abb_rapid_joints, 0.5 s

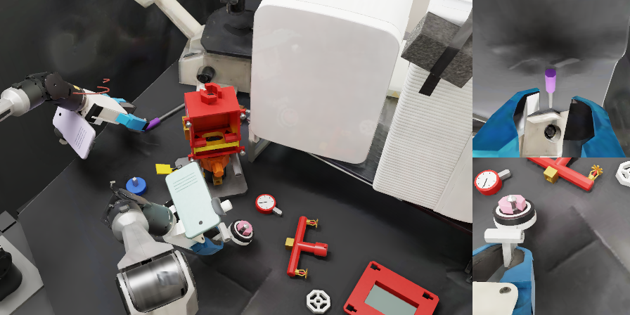R joints 61 98 -59 -45 65 -106, 314 -102 46, 52 -36 -78, -60 -80 -3, 10. L joints 12 101 -72 -21 39 -5, 503 267 57, 59 -14 -79, 24 97 0, 37. Camera -191 -482 1119, 53 34 -78, 54 -84 0
T_ROB_R: MoveAbsJ [61.2,98.2,-59.2,-44.8,64.8,-105.7], vmax, fine, tool0;
T_ROB_R: g_MoveTo 9.6;
T_ROB_L: MoveAbsJ [11.9,101.2,-72.2,-20.9,38.8,-5.4], vmax, fine, tool0;
T_ROB_L: g_MoveTo 37.1;

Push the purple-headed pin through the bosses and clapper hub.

T_ROB_R: MoveAbsJ [61.0,81.7,-45.9,-45.8,55.2,-88.6], vmax, fine, tool0;
T_ROB_R: g_MoveTo 0.0;
T_ROB_L: g_MoveTo 36.8;
